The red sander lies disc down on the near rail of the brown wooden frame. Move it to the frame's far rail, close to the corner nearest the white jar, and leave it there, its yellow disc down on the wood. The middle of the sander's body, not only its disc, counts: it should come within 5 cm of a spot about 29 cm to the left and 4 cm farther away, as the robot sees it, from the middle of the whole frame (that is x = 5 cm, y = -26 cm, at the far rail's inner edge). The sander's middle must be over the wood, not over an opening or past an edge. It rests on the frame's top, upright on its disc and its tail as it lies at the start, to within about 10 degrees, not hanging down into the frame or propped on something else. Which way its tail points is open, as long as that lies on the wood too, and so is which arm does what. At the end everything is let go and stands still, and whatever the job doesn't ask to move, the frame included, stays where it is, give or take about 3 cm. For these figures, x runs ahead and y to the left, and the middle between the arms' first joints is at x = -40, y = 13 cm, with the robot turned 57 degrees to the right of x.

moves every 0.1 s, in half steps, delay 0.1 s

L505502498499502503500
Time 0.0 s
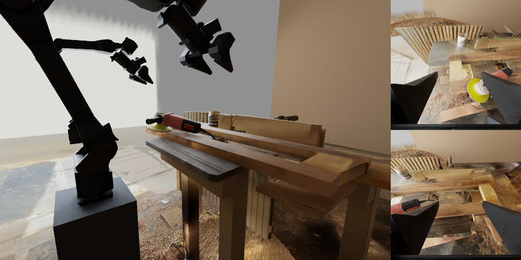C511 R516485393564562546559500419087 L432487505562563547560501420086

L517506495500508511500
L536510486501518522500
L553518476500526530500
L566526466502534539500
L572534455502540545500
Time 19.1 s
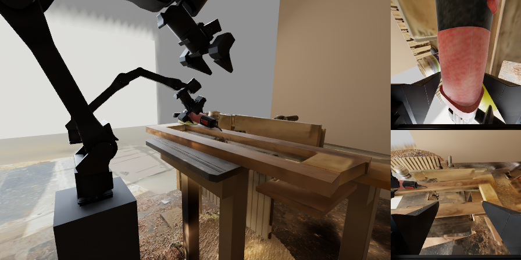C511 R516485393563562546559500419087 L498535523541573555434565462074

L500500500500500500512
hold
L497504499
hold
hold
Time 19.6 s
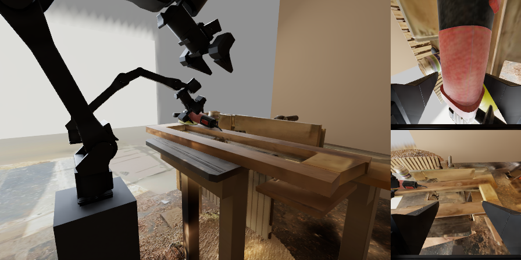C511 R516485393563562546559500419087 L498535523541572555435566463085

hold
L495490494
L492480486
L488476483
L490476487
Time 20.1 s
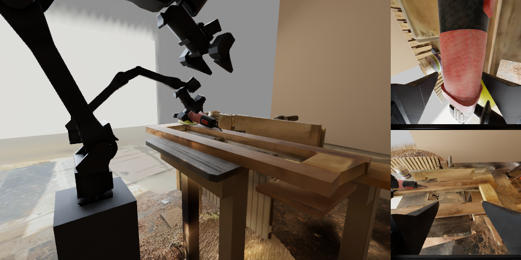C511 R516485393563562546559500419087 L496532521541573555434565463086

L490474487
L490474487
L490476487
L491478489
L493480490
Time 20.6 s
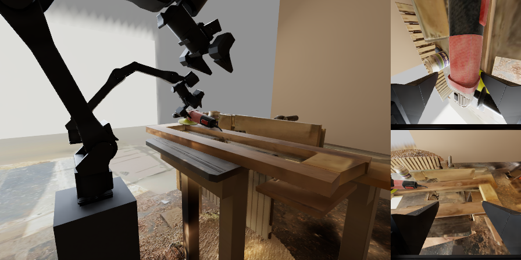C511 R516485393563562546559500419087 L495526518541572555435566463086

L496478491
L493476494
L493474494
L495470494
L495472494
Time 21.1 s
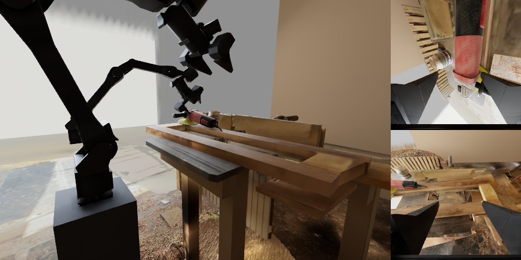C511 R516485393563562546559500419087 L494519516541572556435566463086

L495478494
L496480495
L497476497
L498472496
L499486498
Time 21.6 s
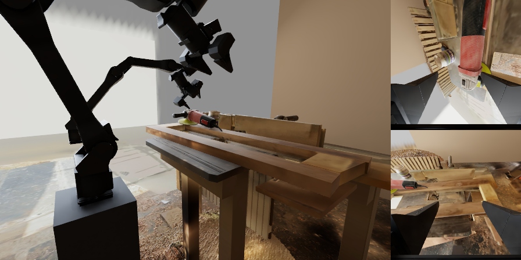C511 R516485393563562546559500419087 L493512515542572556435566463086

hold
L500504500
hold
L499506503
hold
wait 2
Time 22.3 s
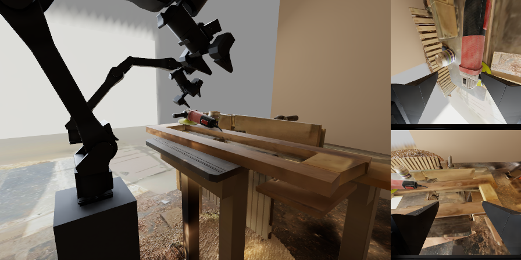C511 R516485393563562546559500419087 L493512515541572556434566463086

hold
hold
hold
hold
hold
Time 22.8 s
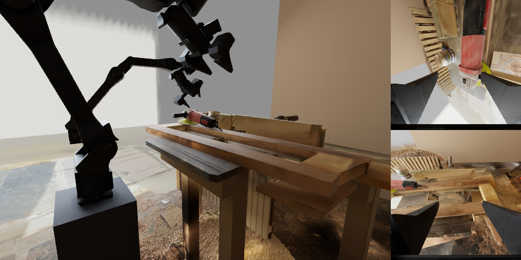C511 R516485393563562546559500419087 L493512515541572556434566463086

hold
hold
hold
hold
hold
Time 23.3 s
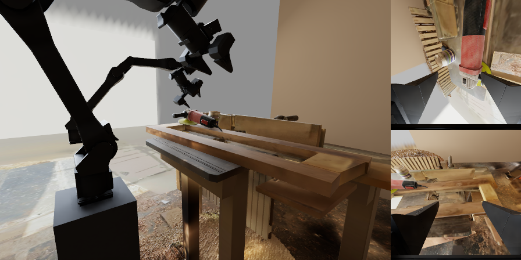C511 R516485393563562546559500419087 L493512515541572556434566463086

hold
hold
hold
hold
hold
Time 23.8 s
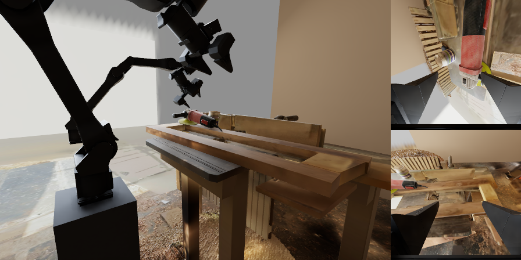C511 R516485393563562546559500419087 L493512515541572556435566463086

done
